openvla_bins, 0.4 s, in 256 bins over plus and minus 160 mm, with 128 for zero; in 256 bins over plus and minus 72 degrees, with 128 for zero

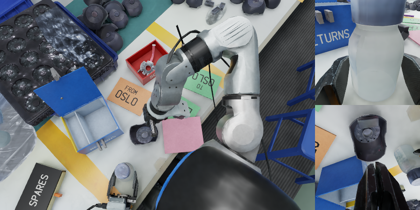R -24 54 578, -26 48 84, 18 88 -44, 0. L -100 212 617, 9 -94 33, 100 9 -3, 55. Camera 690, 0 -31 -95

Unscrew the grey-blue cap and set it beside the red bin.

76 164 95 112 133 153 0 128 128 128 128 128 128 124
